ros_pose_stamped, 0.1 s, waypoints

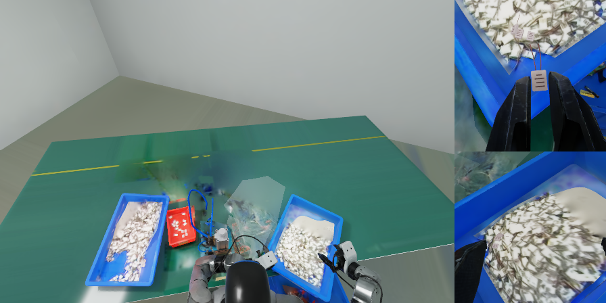R 205 -366 217, 72 37 -59, 39 -92 -9, 82. L 180 -150 106, 30 -74 -60, -92 -39 2, 10. Camera -49 69 1094, 67 -1 -74, 1 -100 2
right_pose: {position: {x: 0.2049, y: -0.3657, z: 0.2169}, orientation: {x: -0.878, y: -0.160, z: -0.432, w: 0.129}}
right_gripper: {position: 0.0822}
left_pose: {position: {x: 0.1796, y: -0.1495, z: 0.1056}, orientation: {x: 0.748, y: -0.492, z: 0.367, w: 0.254}}
left_gripper: {position: 0.0099}

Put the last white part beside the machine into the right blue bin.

right_pose: {position: {x: 0.2046, y: -0.3651, z: 0.2166}, orientation: {x: -0.878, y: -0.161, z: -0.432, w: 0.129}}
left_pose: {position: {x: 0.1898, y: -0.1609, z: 0.1092}, orientation: {x: 0.746, y: -0.487, z: 0.377, w: 0.252}}
left_gripper: {position: 0.0000}
